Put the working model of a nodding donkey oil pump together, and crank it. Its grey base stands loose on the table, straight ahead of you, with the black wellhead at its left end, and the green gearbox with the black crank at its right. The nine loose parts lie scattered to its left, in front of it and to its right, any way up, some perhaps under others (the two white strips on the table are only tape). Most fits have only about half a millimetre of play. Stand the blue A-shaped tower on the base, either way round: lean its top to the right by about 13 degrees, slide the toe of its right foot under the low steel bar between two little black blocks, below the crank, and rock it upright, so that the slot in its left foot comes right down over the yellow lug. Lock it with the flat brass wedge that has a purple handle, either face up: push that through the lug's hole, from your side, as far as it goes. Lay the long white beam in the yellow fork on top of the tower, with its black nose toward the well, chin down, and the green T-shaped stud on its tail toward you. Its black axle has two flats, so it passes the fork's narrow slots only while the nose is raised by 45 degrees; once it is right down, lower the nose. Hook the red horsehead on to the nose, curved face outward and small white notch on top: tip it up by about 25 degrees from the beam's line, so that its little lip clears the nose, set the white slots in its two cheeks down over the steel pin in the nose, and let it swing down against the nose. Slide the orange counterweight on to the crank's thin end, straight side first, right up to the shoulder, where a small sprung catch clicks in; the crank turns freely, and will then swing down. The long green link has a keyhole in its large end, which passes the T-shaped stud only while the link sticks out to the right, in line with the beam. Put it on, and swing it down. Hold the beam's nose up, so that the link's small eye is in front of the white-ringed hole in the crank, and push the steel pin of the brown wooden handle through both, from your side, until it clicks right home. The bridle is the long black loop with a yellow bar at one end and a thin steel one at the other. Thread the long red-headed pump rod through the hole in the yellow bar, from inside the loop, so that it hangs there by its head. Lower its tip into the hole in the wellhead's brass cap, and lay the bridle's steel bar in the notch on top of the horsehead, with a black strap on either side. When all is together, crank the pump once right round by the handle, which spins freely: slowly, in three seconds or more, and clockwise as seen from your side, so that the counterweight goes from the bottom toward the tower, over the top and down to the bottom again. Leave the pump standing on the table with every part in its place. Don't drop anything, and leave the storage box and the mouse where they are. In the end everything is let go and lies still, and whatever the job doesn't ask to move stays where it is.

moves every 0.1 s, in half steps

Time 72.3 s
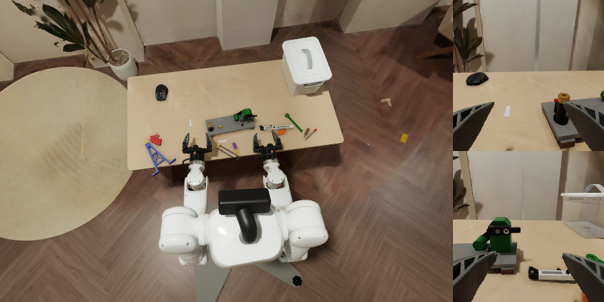C571 R550796381486511598599500514086e568772241 L464797379498513599600497502085e468772237

R526484507 L494500500498506510500
R549470514 L490500500495514520500
R559462517 L486498499495514522500
R557460517 L484498501493514520500
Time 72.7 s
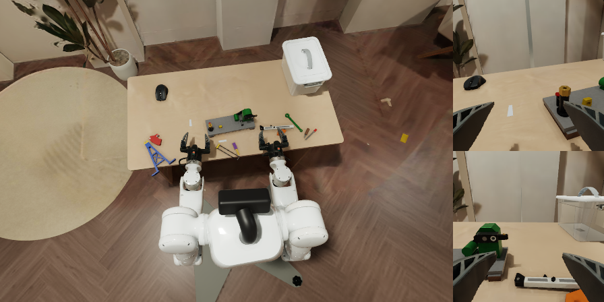C571 R558791384486511598599501514086e572771242 L463798378505517598599509494085e462772237

R561458517 L486496501493516522500
R559460517 L484492501495514522500
R559462517 L486496499495514522500
R561460519 L486496499495516522500
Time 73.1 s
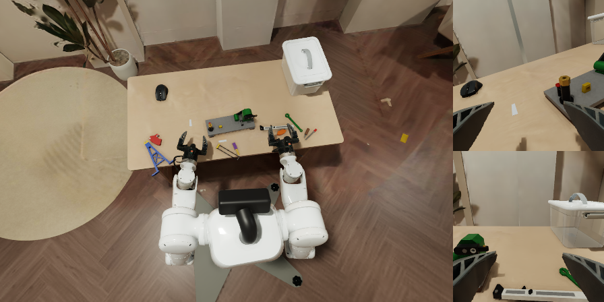C571 R569784387486511598599501514086e577771244 L460798378512523596596523482085e454771237

R557460517 L486496501495514520500
R557460517 L486494501495514522500
R561460517 L488496499493516522500
R559460517 L488494499495514520500
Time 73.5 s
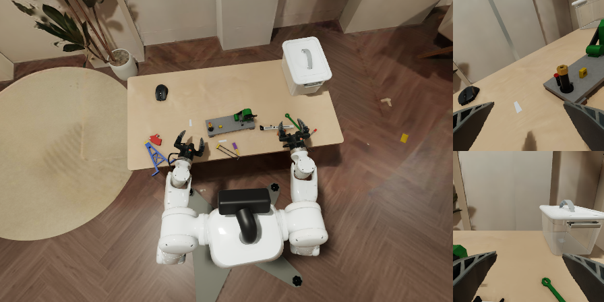C571 R581777390486511598599501514086e582771247 L458798378519530593589536471085e445769239

R534476510 L486494499493518524493
R510490504 L484496499491522530493
R500498500 L480494499491522532491
L482496497491524530495
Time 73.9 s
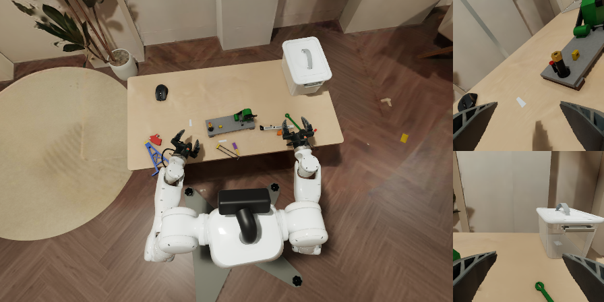C571 R583775391486511598599500514086e584770248 L454798377525542587574549455075e434766241

L484496497491524530493
L482494497491524530495
L486494497491524530492
L482494497491524530494
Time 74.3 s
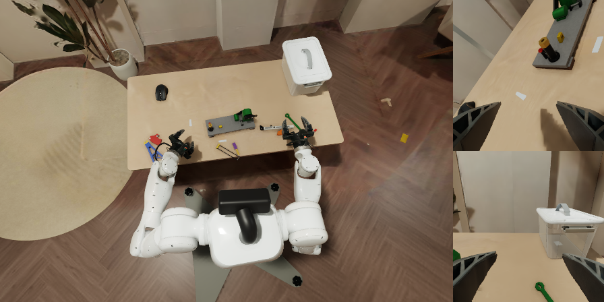C571 R583775391486511598599500514086e584770248 L451798375530554579554559439066e423760246

L484494497489526529492
L482494497489526529494
L480494497491526528492
L478498497491524528494
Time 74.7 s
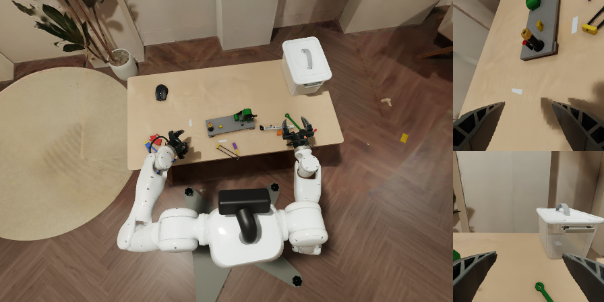C571 R583775391486511598599500514086e584770248 L448798374532565569532561428058e414753251

L474498497489524529491
L474498497489526527494
L470496499491526528491
L468500496491526528494
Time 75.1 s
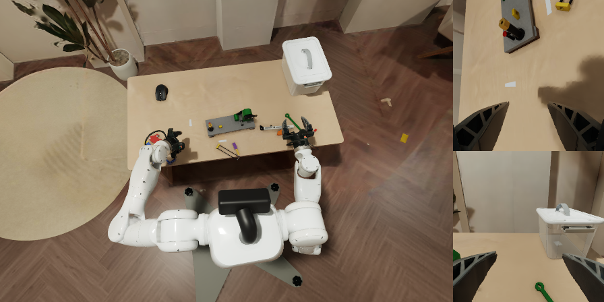C571 R583775391486511598599500514086e584770248 L442798373529577556502558419045e408746258

L466500496491526528491
L462502498489526527494
L458504498489526527494
L454504498491524528500
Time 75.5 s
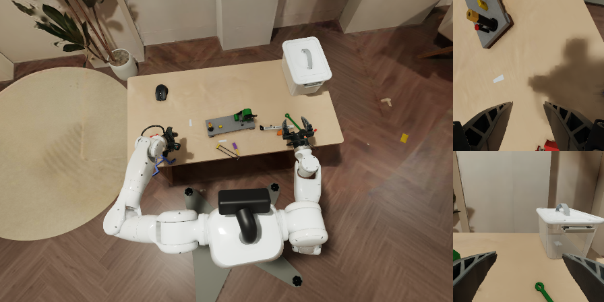C571 R583775391486511598599500514086e584770248 L436799372524586546478551417037e405741264

L450506496491524528500
L446508495491526530500
L440512497491524530500
L438514495491524528500
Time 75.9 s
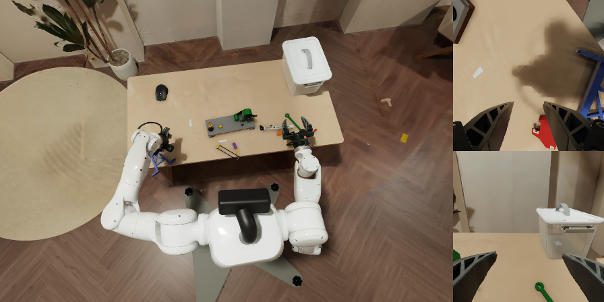C571 R583775391486511598599500514086e584770248 L425801370513592536453538420036e404738268

L432516493491524528500
L426516491489524529500
L454510494493512518500
L458508496495510514500
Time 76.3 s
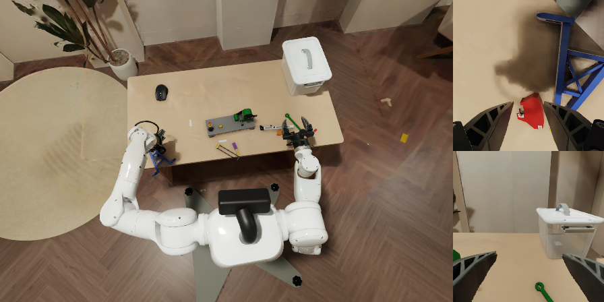C571 R583775391486511598599500514086e584770248 L413804368501596528435522427036e403736271

L450512494493516518500
L448510494493514518500
L472504497498506510500
L476504497498504508500
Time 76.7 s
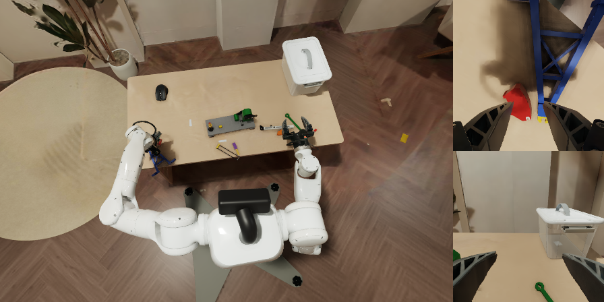C571 R583775391486511598599500514086e584770248 L405806367493597525427513432036e403735272

L474506497498508510500
L474506497498508508500
L478504497498506506500
L478502497498504506500
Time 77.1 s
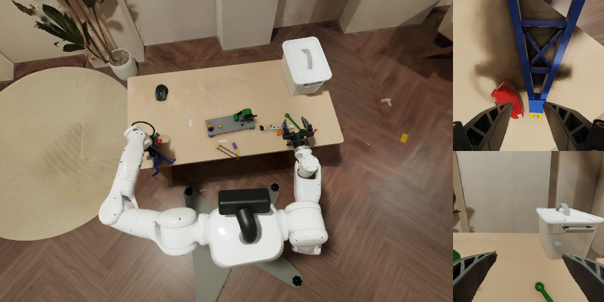C571 R583775391486511598599500514086e584770248 L401807367490597524423508436036e403735272

L482502497498504506500
L482502497498504506500
L484502497498504506500
L484502499500502506500
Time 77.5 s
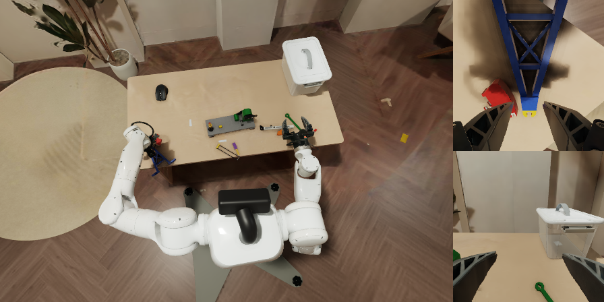C571 R583775391486511598599500514086e584770248 L398808366487596523422504438036e403734272

L492500500
L496500498e494488502
Le496490502
hold
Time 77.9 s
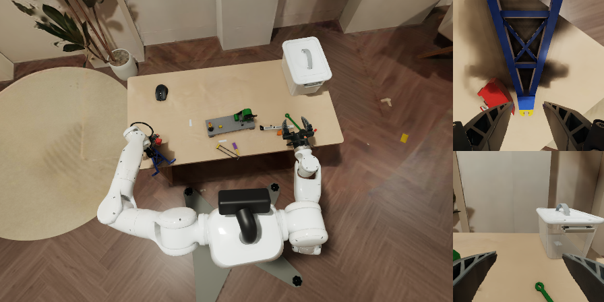C571 R583775391486511598599500514086e584770248 L397808366485596523421503438036e402733272

hold
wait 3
L498522508
L495544514500502498500
L497550512
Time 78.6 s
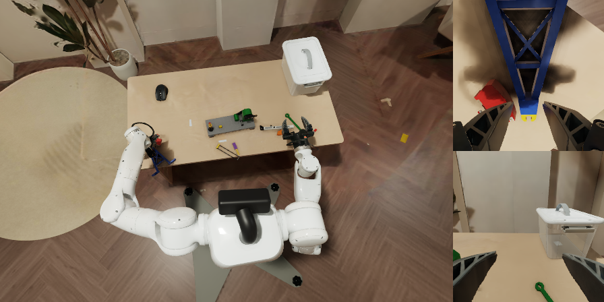C571 R583775391486511598599500514086e584770248 L396813368486596524421503439036e404735274

L494540510
L496530508
L498524504
L498512502
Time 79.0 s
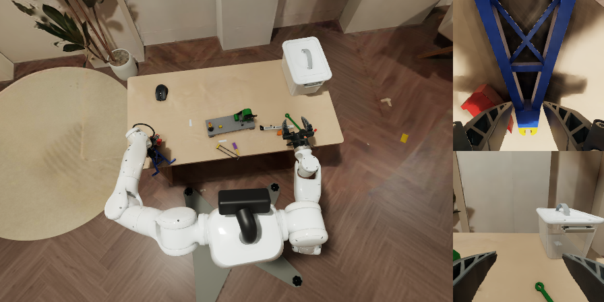C571 R583775391486511598599500514086e584770248 L395818369486596523421504439036e406738276

L500504502e498494506
L500502502500500500464
L496500500500500500464
L496500498500500500473
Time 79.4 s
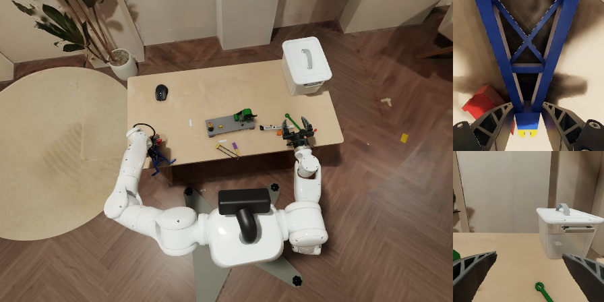C571 R583775391486511598599500514086e584770248 L396819369487596523421504439028e406737277

L496500498500500500473
L498500500500500500473
hold
hold
L500488500
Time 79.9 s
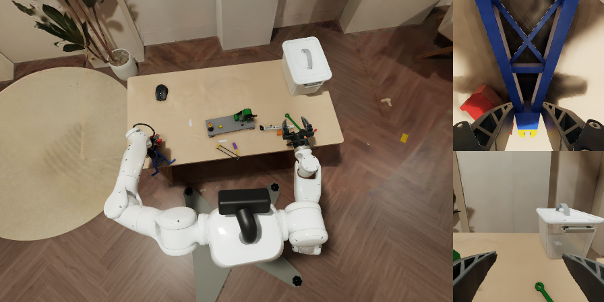C571 R583775391486511598599500514086e584770248 L395818369487596523421504439028e405737277

L500476500
L500466502
L502464504
L502476504
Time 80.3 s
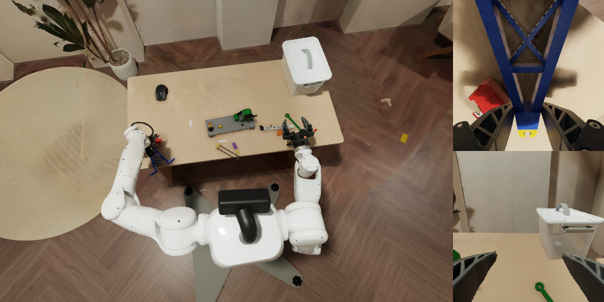C571 R583775391486511598599500514086e584770248 L395814369487596523421503439028e404735276

L502490504
hold
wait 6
R490506500500492494500 L525486513504506506490
R478514499502484490500 L549476526509512512490
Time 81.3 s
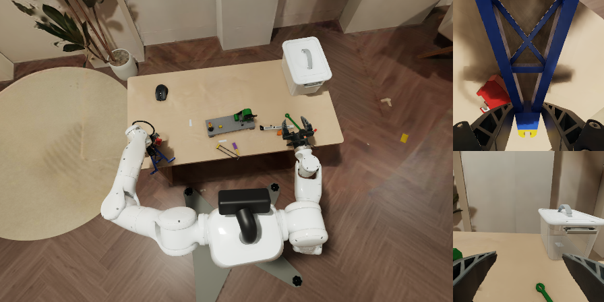C571 R582775391483510598598497517086e585770249 L398810371484595526419502441028e404735276

R472520497503480488500 L567472533513516515490
R482516497500488492500 L545486518508510508490
R484514497500488490500 L545486516506512506490
R474516497501484488500 L551480520510514510490
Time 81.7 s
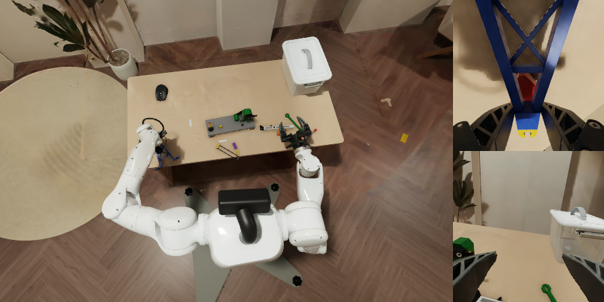C571 R578777390475510596596491526086e589769249 L405806375480592532415500447028e405736276

R472520497501482488500 L571474529513516513490
R480512499500488492500 L547484518508510508490
R482512499500488492500 L547484516508510506490
R474514499503482488500 L551476520512512511490
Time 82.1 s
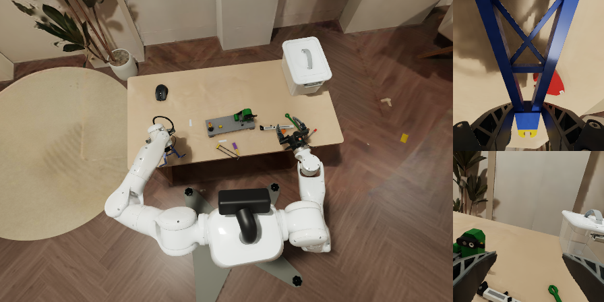C571 R573780389464512593591483537086e593768251 L417801380475587542411496455028e406737278

R474518499503480486500 L573472525514516509490
R484512499500488492500 L547482516508512504490
R482512499500488492500 L545482514508510504490
R474514497502484490500 L555474517514512509490
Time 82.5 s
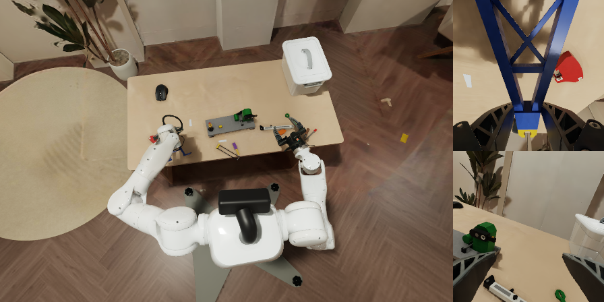C571 R569783389455514588585476547086e596766253 L427796384475582551408495462028e408739280

R472518497503480488500 L575470520516516507490
R482512499500488492500 L548484510510510504490
R484512501500488492500 L546482508510508502490
R474514497503484488500 L558474509514510503490
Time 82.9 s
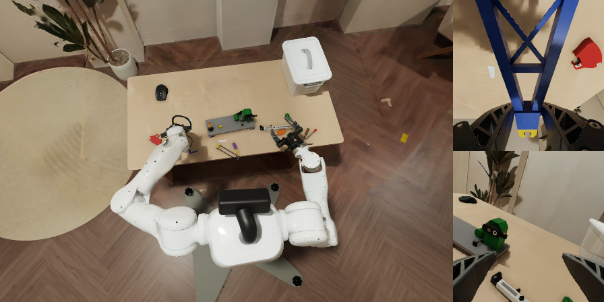C571 R565785388447516583578470555086e598765256 L437791387476576560405495469028e409741281

R472516497503480486500 L576470508518514501490
R482512499500488492500 L548484502512510501490
R484512501500488492500 L548486496512508499490
R476516497501484488500 L558476495518506499490
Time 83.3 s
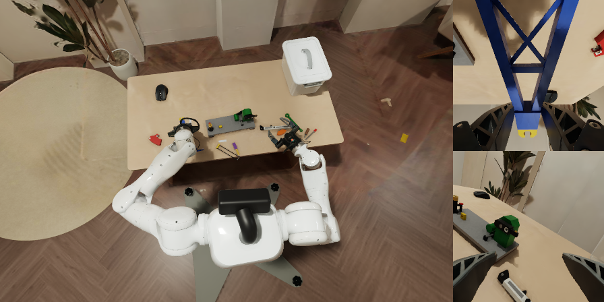C571 R561787388441519578570465562086e600764259 L446786388479570568404497473028e410742281

R472516497503480486500 L574474491520510497490
R482510499502488492500 L550488492512506499490
R482512499500488492500 L549488488514504497490
R474516497503482488500 L559478485522502495490
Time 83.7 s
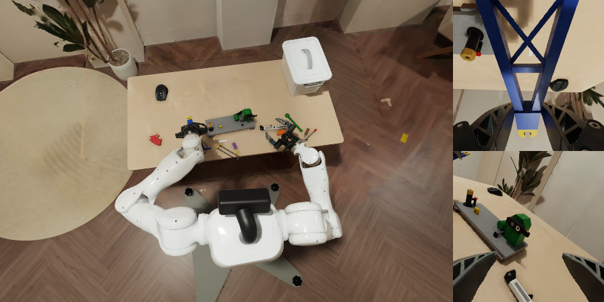C571 R557790387433523571559458569086e602763263 L458780387482559579403502477028e412745280

R472516497503480486500 L569480479522504495490
R470520497501478486500 L571480481524502497490
R468520496503476486500 L573480483526500499490
R474516499503482488500 L563488483520500499490
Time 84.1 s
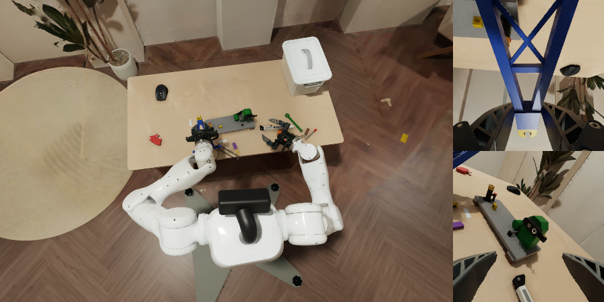C571 R551793386426528561545452576086e603762269 L469774384483544588403507478028e417750280

R474518497503480486500 L562488491522500503490
R466520494503476484500 L568482497528498507490
R476516499503482488500 L556494497518500505490e550540500
R474516499503482486500 L554492505520500509490e552536502
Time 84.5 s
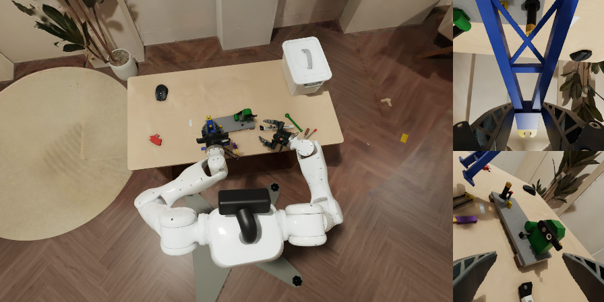C571 R546797385422534552529447580086e603761274 L481770383481528594403507479028e425757282

R468522496501476482500 L557488513525498515490
R474512497501482488500 L552498508516502511490
R488504501502494496500 L549492514517502513490
R494504498 L557482521525500519490e561524513
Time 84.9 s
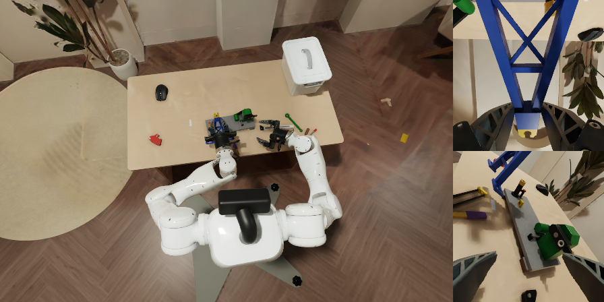C571 R542799385420541544516444582086e603760279 L492766387478508597402500478028e436761285

R496502500 L547492514515502515490e554524501
R496502498 L543500516513502515490
R496502498 L551488524523500521490
R496502498 L547492518515502515490
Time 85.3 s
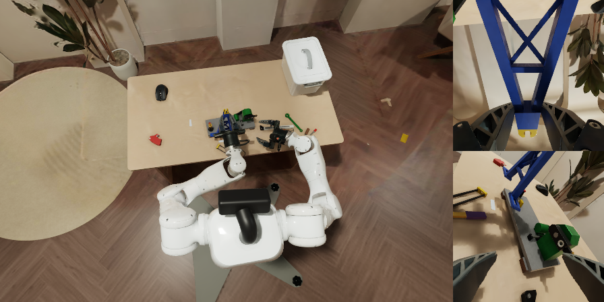C571 R542799385420540544516444581086e603760279 L500764390479493598403491479028e445764288

R496502498 L539494518513502513490
L539488520515502517490e537502514
L541492520515504517490e537500514
L525498513510502510490
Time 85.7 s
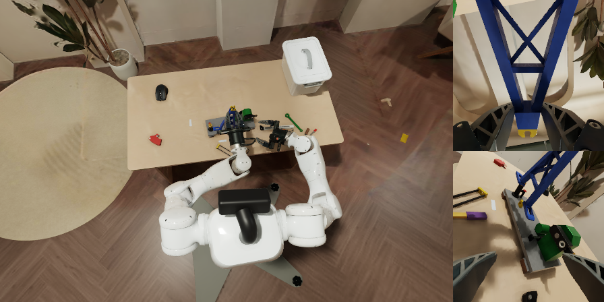C571 R542799384420540543516444582086e602760279 L508762394482481597404483479028e452764291

L517506515506500506490
L515510515504502504490
L511512515504502504490
L508510510
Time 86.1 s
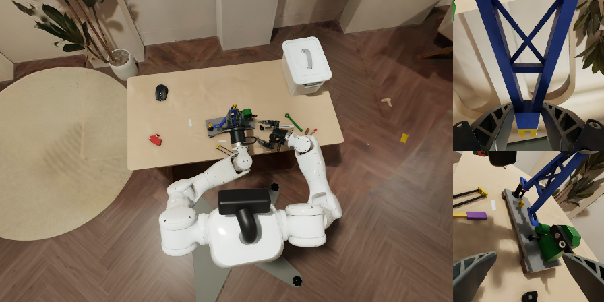C571 R542800384419540543516444582086e602760279 L510764397483478596404481479028e455763294

L510508510504500504490
L510508510e509490518
L510510510502502504490e507488520
L510504506
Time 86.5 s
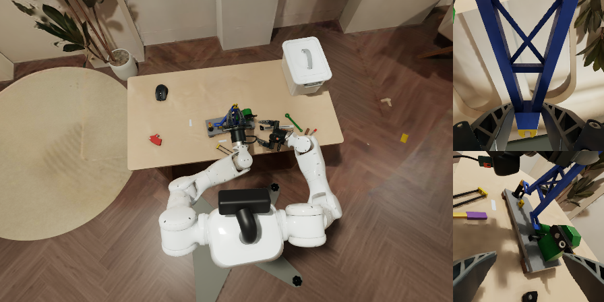C571 R542800384419540543516444582086e602760279 L511765399484476596405479478028e456762296

L508502502
L508502500
L506502500
L504500498
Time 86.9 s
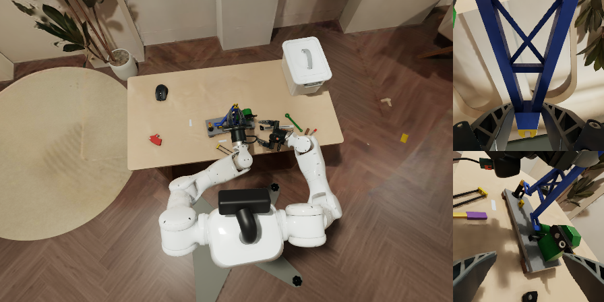C571 R541800384419540543516444582086e602760279 L511766399484476596405479479028e457761296

L504500498
L504500498
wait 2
L500506502
L498510506502500500490
L496512506
L498512504
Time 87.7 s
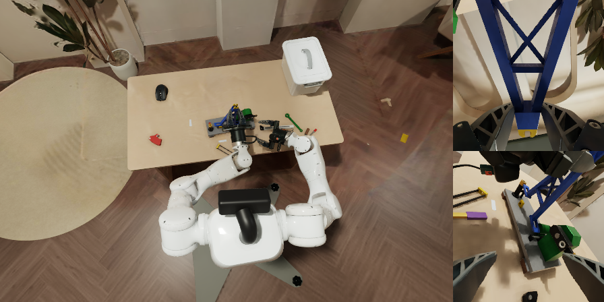C571 R541800384419540543516444582086e602760279 L511768400484475596405479479028e458761296

L500512502
L500512502
L502512502500498498490
L504514500
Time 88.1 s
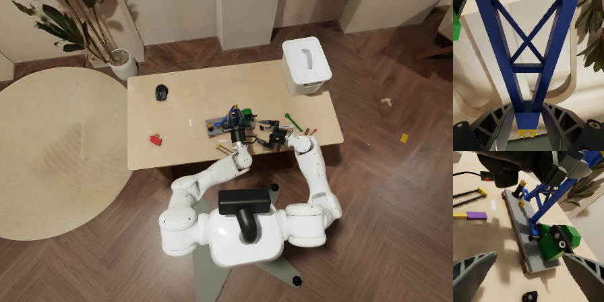C571 R541800384419540543516444582086e602760279 L511770401484475595404480478028e459761297

L504512500e508496506
L506510500500500498490e508494508
L512504503502500496490
L512502503
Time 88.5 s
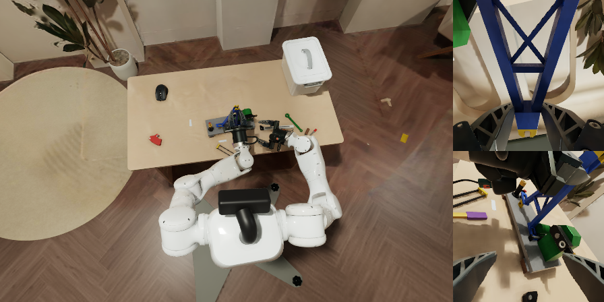C571 R541800384419540543516444582086e602760279 L513771401483475595404482478028e462761298

L500502500500500494490
L488502497502500490490
L486504497502500490490
L486504497502500492490
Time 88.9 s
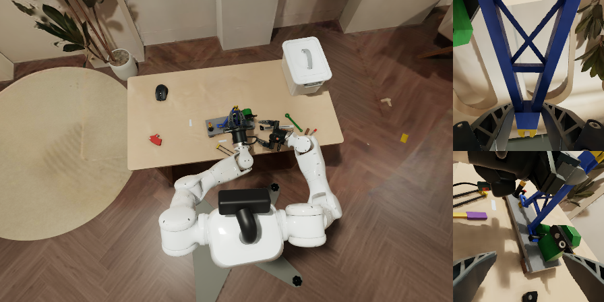C571 R541800384419540543516444582086e602760279 L512772401482475595403487478028e462761297

L484504497502500490490
L484504497502498492490
L486506497500498492490
L484506497500500490490
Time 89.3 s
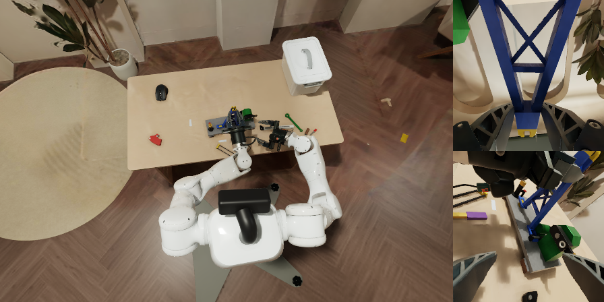C571 R541800384419540543516444582086e602760279 L509773400480475595403494478028e461762296

L484506499500500492490
L486508497502500492490
L484508497502498490490
L486508497500498492490
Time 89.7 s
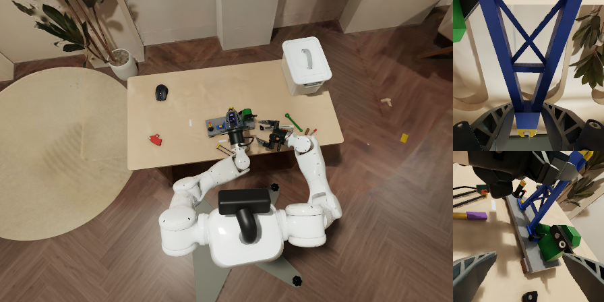C571 R541800384419540543516444582086e602760279 L507774400479475594402501478028e461762296

L490506500
L494504500
L496504500
L496504500
L496504500
L496502500
L496502500
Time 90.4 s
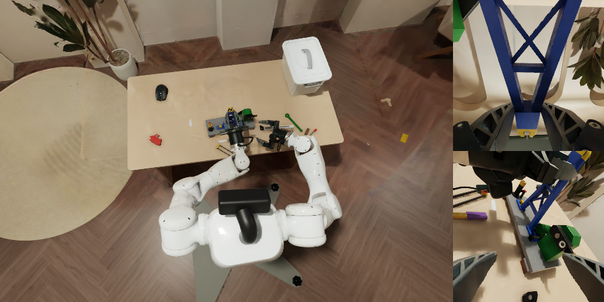C571 R541800384419540543516444582086e602760279 L506774400478475594403502478028e461762295

hold
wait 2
L498502500500500500517
L500502500500500500517
L500500500500500500515
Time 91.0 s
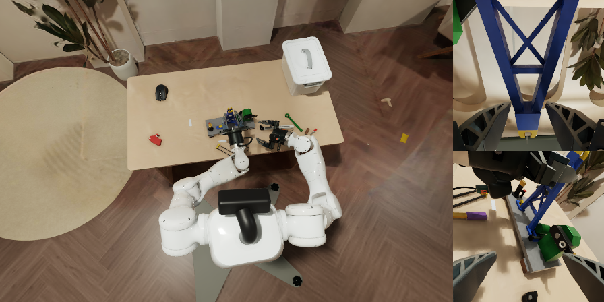C571 R541800384419540543516444582086e602760279 L506775400478475594403502477042e460763295

hold
L502498500
L502498500
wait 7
R530496505496506502500 L507506476
R560490509492512504500 L512512453
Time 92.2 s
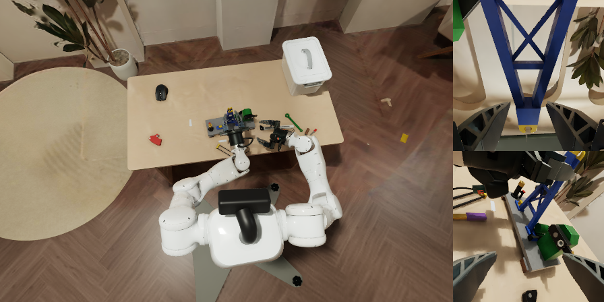C571 R544799385420540544519446582086e603760279 L507774397477474594403502477043e460763294

R574492511492514504500 L515520447
R574492509492514504500 L510522454492506498500
R576492510492514504500 L512522459486510495500
R574490509492514502500 L510520460486510495500
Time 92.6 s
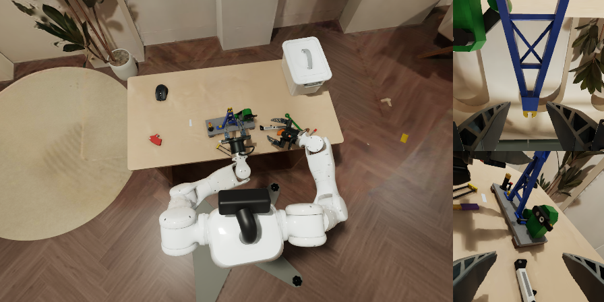C571 R558797387423540549528451583086e607757277 L509778388481480596402503481043e456765290

R572490509492516502500 L509518474482512493500
R576490510492516504500 L507518486476514493500e463508468
R572492509492514504500 L504510492480514493500e467508470
R574492509492514504500 L500512490478512491500
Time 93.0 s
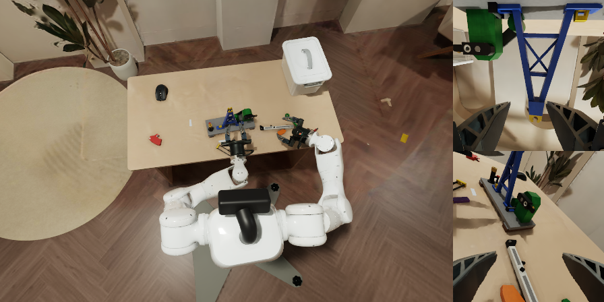C571 R571795388427541554537457582086e611755276 L511781385490495599401506490043e449766285

R576488510492516504500 L500514490478514493500
R574488509492516502500 L502508492480514493500
R542494506496508502500 L502514490476514491500
R516500503 L505514488471518489500
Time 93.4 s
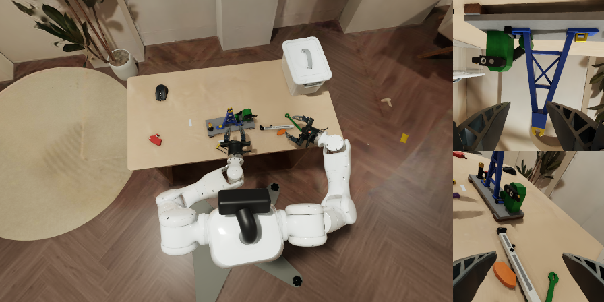C571 R582793389430542558544461581086e613753276 L512784384499510599400510498043e443765283

R504498502 L505514486469518489500
L503510486471518489500
L503512486469516487500
L499512488469514487500
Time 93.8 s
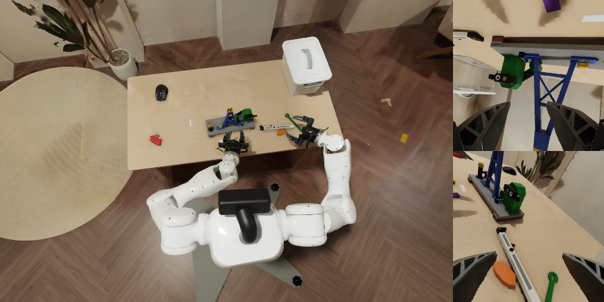C571 R582793390430542558544461581086e613753276 L514789380516536592403521509043e434762282

L501508488471514485500
L499510488471514485500
L497510488469512483500
L495508488469510483500
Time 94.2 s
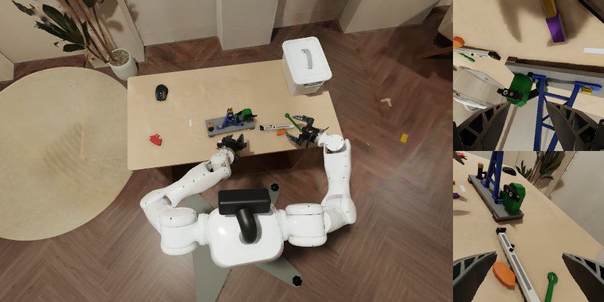C571 R582793390430542558544461581086e613753276 L515792377530554579407535511043e429760281

L494508490471508483496
L492510490471506481500
L490512490469506481500
L488514491469504483500
